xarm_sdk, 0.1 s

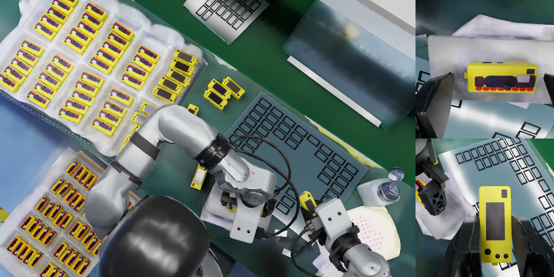R 239 -180 170, 29 64 -71, 91 -41 -1, 25. L 161 -77 90, -25 -9 -96, -35 94 0, 79. Camera 117 -8 937, 14 11 -98, 59 -81 0
right.set_servo_cartesian([238.7, -180.1, 169.7, -179.6, -44.9, 65.4])
right.set_gripper_position(263)
left.set_servo_cartesian([161.1, -76.6, 89.9, 179.9, -15.3, -159.4])
left.set_gripper_position(845)

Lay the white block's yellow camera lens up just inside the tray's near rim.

right.set_servo_cartesian([238.7, -180.0, 169.7, -179.6, -44.9, 65.4])
right.set_gripper_position(108)
left.set_servo_cartesian([159.4, -75.6, 83.9, 179.6, -15.3, -159.4])
left.set_gripper_position(850)
